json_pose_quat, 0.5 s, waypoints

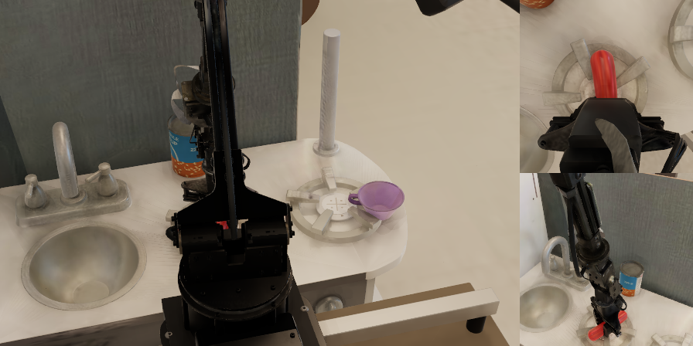R 288 -39 36, 6 -3 -100, -44 -90 0, 25. Camera -502 96 769, 75 -18 -63, -23 -97 0
{"arm": {"position": [0.288, -0.039, 0.036], "rotation": [0.008, 0.974, -0.225, 0.033], "gripper": 0.025}}

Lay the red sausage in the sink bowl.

{"arm": {"position": [0.292, -0.040, 0.075], "rotation": [0.008, 0.975, -0.220, 0.038], "gripper": 0.016}}
